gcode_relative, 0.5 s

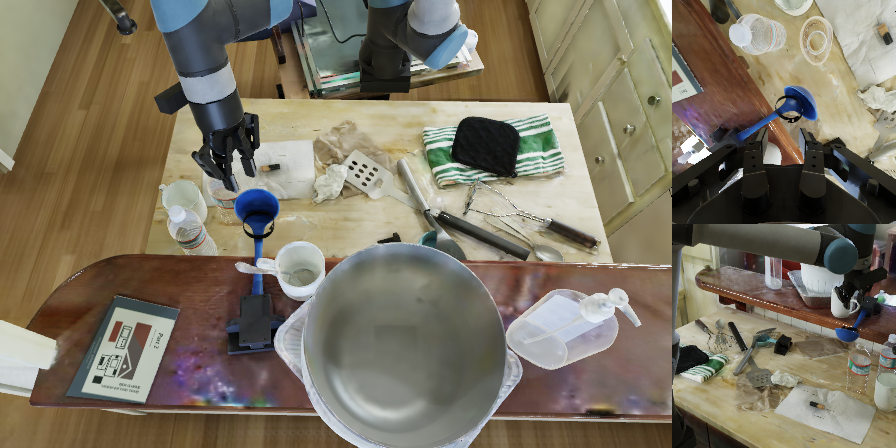R 573 -290 290, 34 13 -93, -83 50 -23, 39. Camera 989 -115 935, -45 -1 -89, -2 100 0

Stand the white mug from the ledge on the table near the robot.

G91 G1 X81.9 Y76.8 Z9.9 A-7.2 B14.6 C28.9 S38.5
